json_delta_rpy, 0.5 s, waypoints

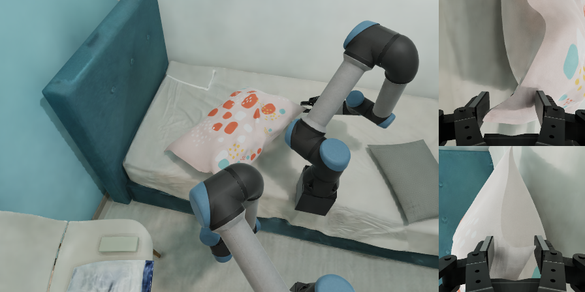R 89 -713 556, 94 -12 -31, -30 3 -95, 40. L 400 -157 518, -1 -93 -37, 0 -37 93, 46. Camera 275 479 1679, 14 -59 -80, -97 -23 0

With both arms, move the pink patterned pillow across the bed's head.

{"right": {"position": {"x": 36.0, "y": -22.4, "z": 0.0}, "rotation": {"roll": 0.3, "pitch": -0.3, "yaw": 2.8}, "grip": 0.02}, "left": {"position": {"x": 7.1, "y": -12.7, "z": -2.0}, "rotation": {"roll": 0.0, "pitch": 0.1, "yaw": 2.6}, "grip": 0.11}}
